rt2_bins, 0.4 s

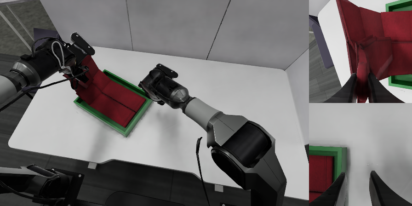R 361 29 122, 36 1 -93, -32 -94 -14, 25. L 367 343 216, 45 36 -82, -35 -77 -53, 12. Camera 18 -21 708, 47 9 -88, 18 -98 0

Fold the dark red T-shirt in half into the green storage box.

0 117 78 144 114 113 145 189 109 81 111 156 114 124 255
